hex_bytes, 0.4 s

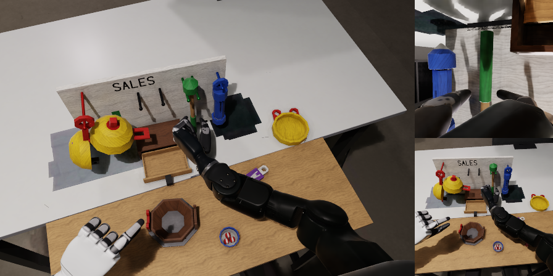R -37 763 502, 15 27 95, -99 3 14, 31, tips -31 83 170, -32 136 177, -32 98 117, -52 101 114, -69 103 109. L -126 617 171, 67 15 72, 29 -95 -7, 44, tips -7 81 174, -7 142 186, 6 98 122, 25 101 123, 44 103 122. Camera 862, 0 87 50, 100 0 0

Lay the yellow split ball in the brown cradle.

8297E26278068218289DC800800800800800800800800800800800800800800800800800800800800800928800800800800800800800800800800800800800800800
